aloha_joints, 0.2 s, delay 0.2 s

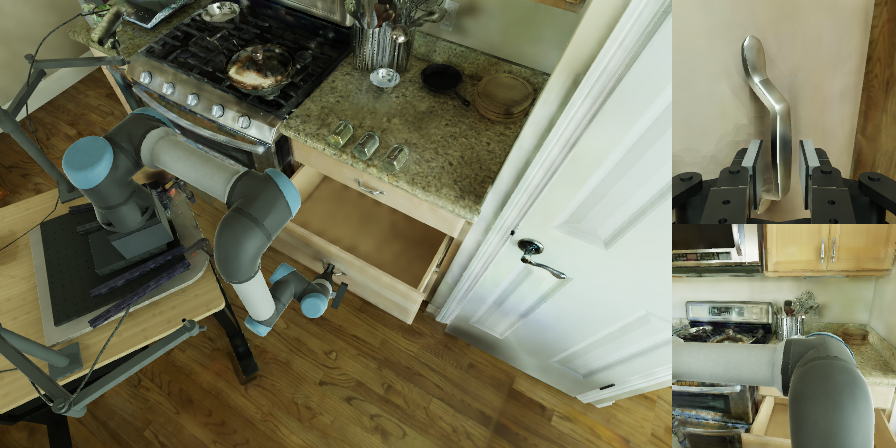R joints -240 -2 90 -157 -48 -14, 492 -254 -317, 45 56 -69, -62 -36 -70, 21. Camera 230 -829 1017, 24 48 -84, 88 -47 -1
[-4.189, -0.028, 1.566, -2.742, -0.832, -0.248, 0.24]

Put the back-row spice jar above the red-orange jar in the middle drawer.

[-4.194, -0.036, 1.570, -2.736, -0.836, -0.253, 0.24]
